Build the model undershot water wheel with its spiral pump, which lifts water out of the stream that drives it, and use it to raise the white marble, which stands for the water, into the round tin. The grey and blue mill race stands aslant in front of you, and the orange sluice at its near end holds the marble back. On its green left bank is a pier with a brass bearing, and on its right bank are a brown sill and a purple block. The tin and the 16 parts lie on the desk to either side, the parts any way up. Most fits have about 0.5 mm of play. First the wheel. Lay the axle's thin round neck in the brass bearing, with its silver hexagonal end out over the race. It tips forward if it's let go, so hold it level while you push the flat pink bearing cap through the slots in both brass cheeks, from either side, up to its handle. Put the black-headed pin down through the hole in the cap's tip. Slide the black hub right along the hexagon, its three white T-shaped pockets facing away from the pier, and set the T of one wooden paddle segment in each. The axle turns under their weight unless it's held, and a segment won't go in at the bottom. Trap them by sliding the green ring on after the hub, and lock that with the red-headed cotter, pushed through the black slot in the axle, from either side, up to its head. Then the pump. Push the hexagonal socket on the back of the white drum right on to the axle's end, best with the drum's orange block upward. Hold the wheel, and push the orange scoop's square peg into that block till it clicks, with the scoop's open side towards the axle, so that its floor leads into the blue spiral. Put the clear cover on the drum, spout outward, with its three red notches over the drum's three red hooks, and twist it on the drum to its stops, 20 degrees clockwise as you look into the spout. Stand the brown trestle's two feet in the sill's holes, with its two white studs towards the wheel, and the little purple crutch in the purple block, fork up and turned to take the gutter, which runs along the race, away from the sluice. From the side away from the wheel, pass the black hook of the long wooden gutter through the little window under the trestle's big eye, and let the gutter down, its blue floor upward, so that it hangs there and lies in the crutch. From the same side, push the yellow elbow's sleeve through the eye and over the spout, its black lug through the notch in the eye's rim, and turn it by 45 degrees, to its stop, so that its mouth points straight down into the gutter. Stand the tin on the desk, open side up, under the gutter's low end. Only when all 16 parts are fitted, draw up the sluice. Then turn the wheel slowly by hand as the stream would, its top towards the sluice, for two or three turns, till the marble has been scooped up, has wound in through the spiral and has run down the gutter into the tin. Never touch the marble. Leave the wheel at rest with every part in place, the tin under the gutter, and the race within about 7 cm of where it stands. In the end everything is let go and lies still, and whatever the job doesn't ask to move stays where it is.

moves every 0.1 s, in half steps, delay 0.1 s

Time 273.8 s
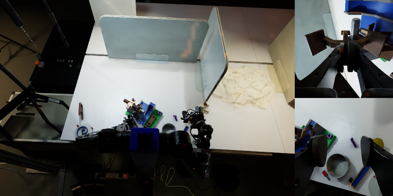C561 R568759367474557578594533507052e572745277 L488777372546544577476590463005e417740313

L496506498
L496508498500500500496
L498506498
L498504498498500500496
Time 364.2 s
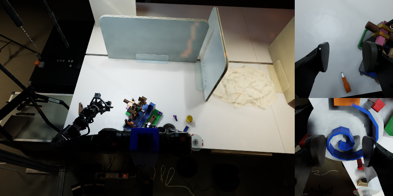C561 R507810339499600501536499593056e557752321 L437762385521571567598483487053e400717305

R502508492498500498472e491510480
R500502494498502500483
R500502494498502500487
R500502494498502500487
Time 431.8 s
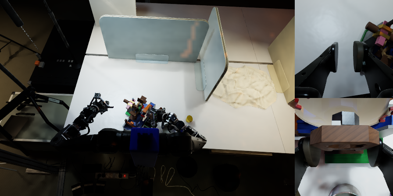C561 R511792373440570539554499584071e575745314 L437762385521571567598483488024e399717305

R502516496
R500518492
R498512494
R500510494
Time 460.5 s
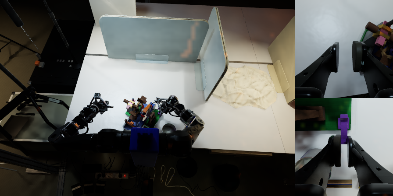C561 R532795386478596515554499584009e572736335 L437762385521571567598483488021e398712307

hold
R500508498
R500514498
R500518496
R500518496498498498491
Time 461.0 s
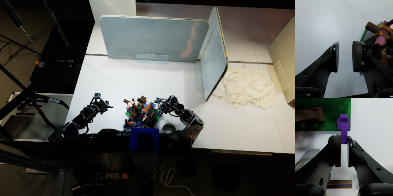C561 R532796386478596515554499584009e572737336 L437762385521571567598483488021e398712307

R498512496
R498506496
R498504498
hold
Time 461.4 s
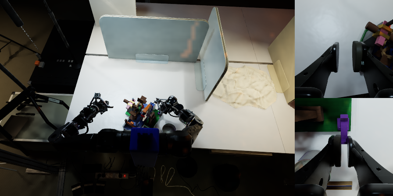C561 R532798386479597514554499584009e571737336 L437762385521571567598483488021e398712307

hold
hold
hold
R500506496
R500512494
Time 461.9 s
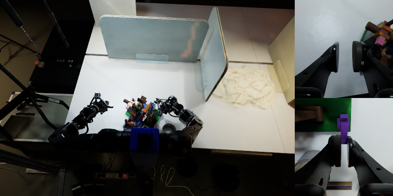C561 R532798386479597515553499584009e571737336 L437762385521571567598483488021e398712307

R500510494
R500508494
R500504496
hold
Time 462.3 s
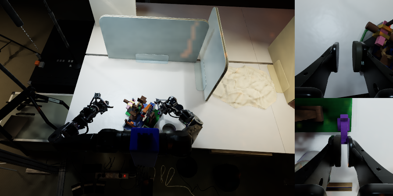C561 R532799386479597515553499585009e571737335 L437762385521571567598483488021e398712307

hold
R500508498
R502512498
R502514496
R500514496
R500510498
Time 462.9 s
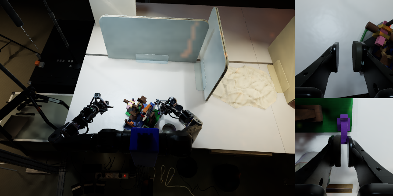C561 R532801386479597515553499585009e570738335 L437762385521571567598483488021e398712307

R500504498
hold
hold
R502510496
R504520496
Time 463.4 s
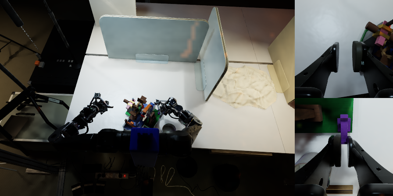C561 R532802386479597515553499585009e570738335 L437762385521571567598483488021e398712307

R504516494
R502508496
R502504496
R502504496
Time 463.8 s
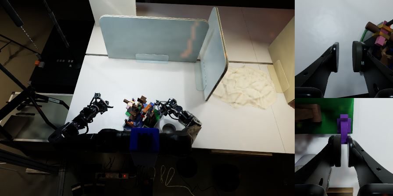C561 R532804385478596515553499585009e569739335 L437762385521571567598483488021e398712307

R502504496
R502504496
R502504496
R502504496
R502504496
R502504496
R502504496
R502502496
R502502496
R502502498498500498514
R502500500498502498510
R506476498500502498507
R508446500
R522450495502518504522
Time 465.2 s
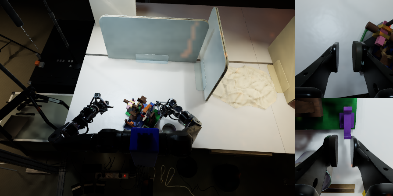C561 R533803383481597512554500584019e570739334 L437762385521571567598483488021e398712307

R542468491500536502522
R557492478496550498513
R561504470492558500500
R563508468492562500500
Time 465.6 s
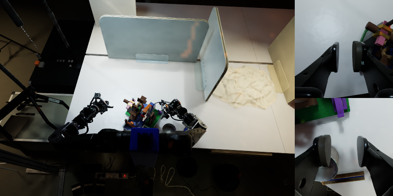C561 R542800379485598514577503564040e576738328 L437762385521571567598483488021e398712307

R565510468492562498500
R563508468492562498500
R561508468492562498500
R563508470494562498500
